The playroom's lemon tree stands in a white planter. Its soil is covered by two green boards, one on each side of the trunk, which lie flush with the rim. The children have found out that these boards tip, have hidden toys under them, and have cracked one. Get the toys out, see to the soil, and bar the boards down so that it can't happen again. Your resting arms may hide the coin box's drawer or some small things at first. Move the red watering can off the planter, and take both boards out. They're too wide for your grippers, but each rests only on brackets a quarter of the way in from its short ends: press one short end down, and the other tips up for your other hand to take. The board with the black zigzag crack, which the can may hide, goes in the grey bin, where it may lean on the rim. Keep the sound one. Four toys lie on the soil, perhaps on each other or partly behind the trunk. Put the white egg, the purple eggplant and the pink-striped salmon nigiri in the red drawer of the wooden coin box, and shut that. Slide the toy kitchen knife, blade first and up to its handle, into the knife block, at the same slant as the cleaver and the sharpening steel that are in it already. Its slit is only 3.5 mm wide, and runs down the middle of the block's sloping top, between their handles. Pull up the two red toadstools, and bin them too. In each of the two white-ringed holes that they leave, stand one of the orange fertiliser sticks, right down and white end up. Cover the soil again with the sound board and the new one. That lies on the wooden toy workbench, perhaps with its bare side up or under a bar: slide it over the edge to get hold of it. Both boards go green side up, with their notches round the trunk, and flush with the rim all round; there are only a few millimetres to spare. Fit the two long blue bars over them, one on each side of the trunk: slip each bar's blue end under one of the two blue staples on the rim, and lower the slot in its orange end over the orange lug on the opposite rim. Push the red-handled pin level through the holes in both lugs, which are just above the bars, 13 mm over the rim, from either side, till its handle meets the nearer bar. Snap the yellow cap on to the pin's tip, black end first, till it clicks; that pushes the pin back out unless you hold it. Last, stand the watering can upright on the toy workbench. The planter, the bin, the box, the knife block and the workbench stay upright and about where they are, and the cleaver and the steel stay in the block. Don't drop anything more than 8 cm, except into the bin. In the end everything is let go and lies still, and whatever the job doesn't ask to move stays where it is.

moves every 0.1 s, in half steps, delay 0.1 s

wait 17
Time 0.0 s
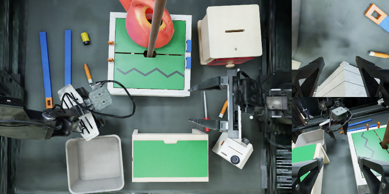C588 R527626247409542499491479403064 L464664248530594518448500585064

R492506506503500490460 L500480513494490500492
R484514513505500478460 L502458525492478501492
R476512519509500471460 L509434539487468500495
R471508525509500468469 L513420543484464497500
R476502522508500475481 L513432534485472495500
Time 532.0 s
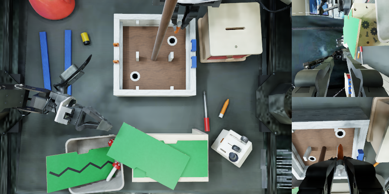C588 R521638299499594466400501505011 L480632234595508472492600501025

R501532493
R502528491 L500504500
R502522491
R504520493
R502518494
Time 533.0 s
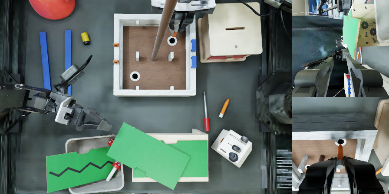C588 R521647299499594466400501504011 L480632234595509471491600501025

R504510493
R504512493
R502510494
R504504493
R504502493
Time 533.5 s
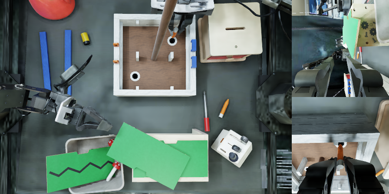C588 R521649299499594466400501504011 L480632234595509471491600501025

R504502493
R504500493
R504500493
R502500491
R504500493
R504500493
R504500493
R504500493
R504500493
R501498493
R504500493
R502498494
R501498496
R501496496
R501496496
R501496496
R501496496
R501498496
R501496498
R500496497
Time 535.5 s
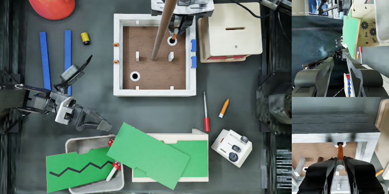C588 R521650298500594466400501503011 L480632234595509471491600501025

R500496497
R500496497
R500496500
R501498498
R501502498
R501506498
R501510498
R498510499
R500514500
R500516500
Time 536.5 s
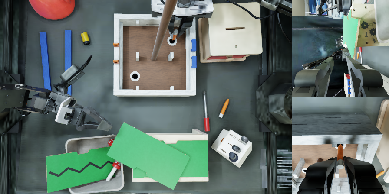C588 R521652298500594466400501503011 L480632234595509471491600501025

R501518498
R501518498
R501516498
R501516498
R502516501
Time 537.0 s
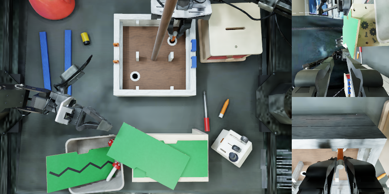C588 R521654298500594466400501503011 L480632234595509471491600501025

R502516501
R500516503
R503514503
R500508503
R500506503
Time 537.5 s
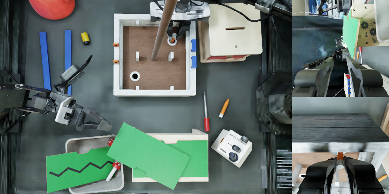C588 R521657297500594466400501503011 L480632234595509471491600501025

R500504503
R502504504
R502504504
R502504504
R500502503
R502502504
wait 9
R500506503503500500490
R500510503504500501490
R500512503507500501490
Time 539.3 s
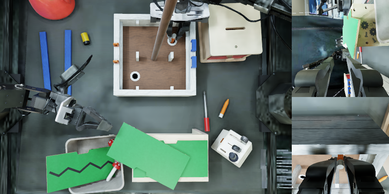C588 R521658297500594466400501503011 L480632234595509471491600501025

R500514503507500501490
R502510504507500501490
R499506504507500501490
R499504504507500501490
R500502506507500501490
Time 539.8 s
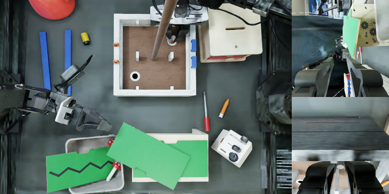C588 R521661297499595469400500502011 L480632234595509471491600501025

R500504506508500499490
R499506504508500499490
R500508506506500500490
R500506506
R500506506
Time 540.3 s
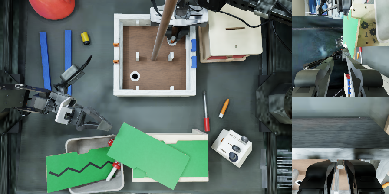C588 R521661297499596471400500502011 L480632234595509471491600501025

R500506506
R500506506
R500506506
R500506506
R500506506
R500506506
R500506506
R500506506
R500506506
R500506506
R500506506504500498514 L501516498
R500508506504500498514 L503530500
R501486508501500498511 L503542500
R503466505 L501546498
R501446508497500500500 L508538497
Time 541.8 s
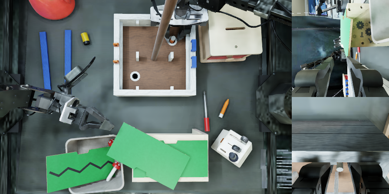C588 R522661298500596472400500502024 L481637234595508471492600501025

R495432509 L516526493
R492412503 L522514490
R490400499 L525504487
R490422497 L516500487
R502424491503494505500 L515500489
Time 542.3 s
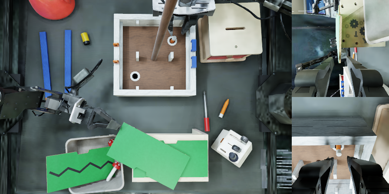C588 R522649300501595470400502502024 L485641234596509472491600501025

R516418485503488505500 L515500489
R513428488505490507500 L510500488
R527436481506482508500 L508500491
R543440474508470507500 L509498492
R546448471506472505500 L509500492
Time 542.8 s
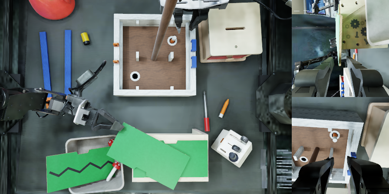C588 R527637298501596472400499493024 L487642233596509472491600501025

R539460473506468505500 L509500489
R534468476508462507500 L510500488
R524474481508456507500 L510500488
R516480485509456505500 L512500489
R509484487509454505500 L509498489
